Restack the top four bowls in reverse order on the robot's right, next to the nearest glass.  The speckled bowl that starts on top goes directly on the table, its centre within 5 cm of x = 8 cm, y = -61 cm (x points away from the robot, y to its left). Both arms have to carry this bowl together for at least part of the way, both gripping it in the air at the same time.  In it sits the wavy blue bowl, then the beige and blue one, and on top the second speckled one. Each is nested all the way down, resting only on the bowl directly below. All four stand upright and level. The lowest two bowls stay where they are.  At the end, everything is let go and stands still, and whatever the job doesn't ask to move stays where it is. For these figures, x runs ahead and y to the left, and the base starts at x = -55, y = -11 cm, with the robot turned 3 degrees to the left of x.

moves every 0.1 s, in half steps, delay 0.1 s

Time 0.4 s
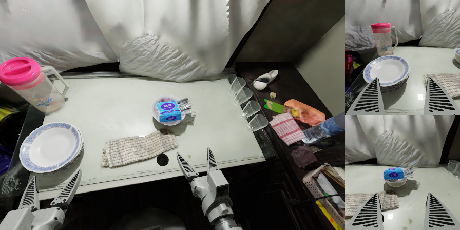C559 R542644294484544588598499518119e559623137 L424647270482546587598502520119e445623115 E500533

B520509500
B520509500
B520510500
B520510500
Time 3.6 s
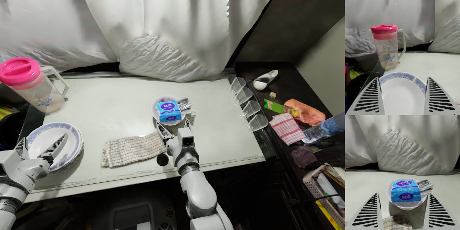C559 R520644326484544588598499518119e537623169 L403647302482546587598502520119e423623147 E500533

B520510500
B516508500
B511506500
B507504500
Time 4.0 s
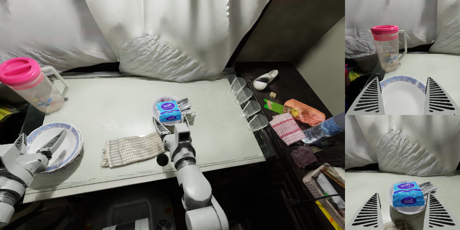C559 R518644329484544588598499518119e535623173 L401647305482546587598502520119e421623150 E500533

hold
hold
hold
hold
R485500491503492493460 L495500495500506508460
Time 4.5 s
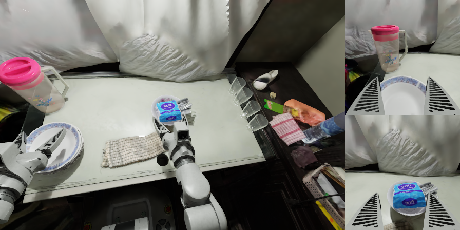C559 R517644330484544588598499518119e535623174 L400647306482546587598502520119e419623151 E500533

R473502483507486487460 L487500491499512516460
R464508475510480480460 L478502486500518522460
R459510470513474476460 L473500483499520526460
R457510467513472476460 L469504480498522530460
